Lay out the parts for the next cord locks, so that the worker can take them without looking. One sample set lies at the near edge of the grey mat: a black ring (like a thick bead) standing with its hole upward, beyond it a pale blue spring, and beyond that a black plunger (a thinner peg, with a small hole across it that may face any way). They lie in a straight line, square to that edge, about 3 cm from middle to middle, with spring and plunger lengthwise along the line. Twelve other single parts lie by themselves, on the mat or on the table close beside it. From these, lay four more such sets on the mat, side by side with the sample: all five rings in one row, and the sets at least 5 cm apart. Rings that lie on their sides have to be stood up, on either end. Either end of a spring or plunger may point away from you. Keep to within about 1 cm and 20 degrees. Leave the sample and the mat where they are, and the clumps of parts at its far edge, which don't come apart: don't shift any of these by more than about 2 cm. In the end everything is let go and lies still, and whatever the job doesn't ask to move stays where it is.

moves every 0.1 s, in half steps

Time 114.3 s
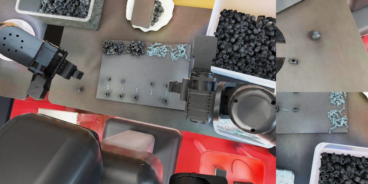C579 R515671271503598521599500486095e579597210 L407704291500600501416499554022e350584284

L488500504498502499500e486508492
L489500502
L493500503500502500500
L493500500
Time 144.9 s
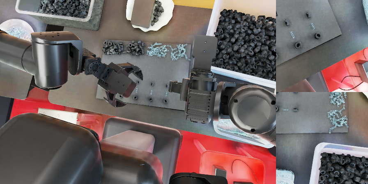C579 R515671271503598521599500486095e579597210 L466690269538589473444499417095e365628293

L479484512511496512500
L479484509512496514500
L485488507508498510500
L488486506508498510500
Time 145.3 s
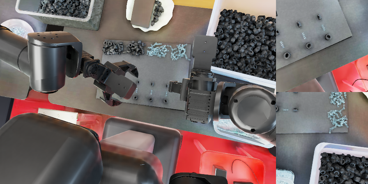C579 R515671271503598521599500486095e579597210 L462687271530593481447500415095e370625296

L478488511510496514500
L480484511510496514500e530470516
L480486511508496513500e527454517
L487486515508496510500
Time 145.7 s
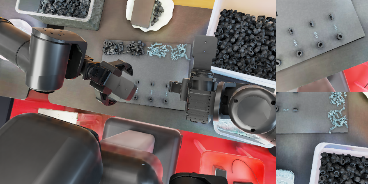C579 R515671271503598521599500486095e579597210 L458685273521597487449499414095e376619298

L486490512508496510500
L485490511508496510500
L485490514508496510500
L486492512506498509500
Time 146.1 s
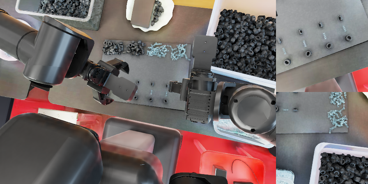C579 R515671271503598521599500486095e579597210 L455683274516598491451500413095e379612300

L488494511506498509500
L487494508504498508500e513452502
L490494508504498508500e512450501
L490494510504496508500
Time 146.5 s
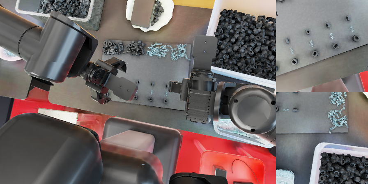C579 R515671271503598521599500486095e579597210 L453682275510599494452500412095e382604301

L493496507504498505500
L494498505502498504500e504458498
L492498504501498506500e506448495
L489496509504498508500
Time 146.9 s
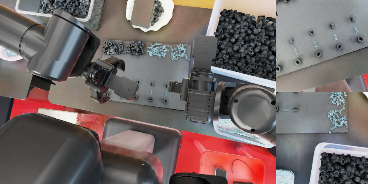C579 R515671271503598521599500486095e579597210 L451681276507600496453500412095e383596300

L491496506504498505500
L492496504504498505500e507456493
L491496506504498505500e508446489
L490494510504498505500
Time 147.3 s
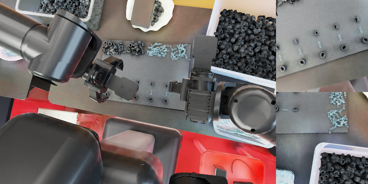C579 R515671271503598521599500486095e579597210 L450680277503600498454500411095e385588299

L491496506503498507500
L492496504503498507500e512458489
L491496506504498505500e510448485
L491496506
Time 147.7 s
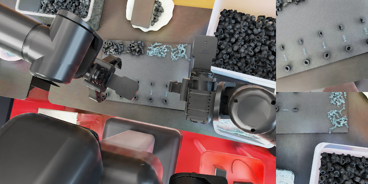C579 R515671271503598521599500486095e579597210 L448679278500600500455500411095e387582297

L494500501
hold
hold
hold
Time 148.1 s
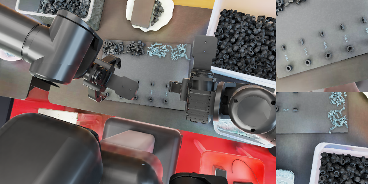C579 R515671271503598521599500486095e579597210 L448679278500600500455500410095e388581297

hold
hold
hold
hold
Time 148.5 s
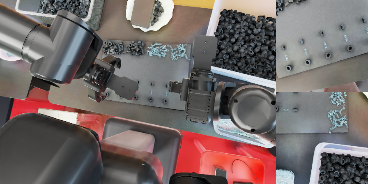C579 R515671271503598521599500486095e579597210 L448679278499600500455500410095e388581297

hold
hold
hold
hold
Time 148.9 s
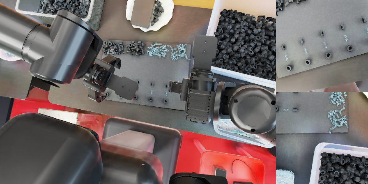C579 R515671271503598521599500486095e579597210 L448679278499600500455500410095e388581297

done
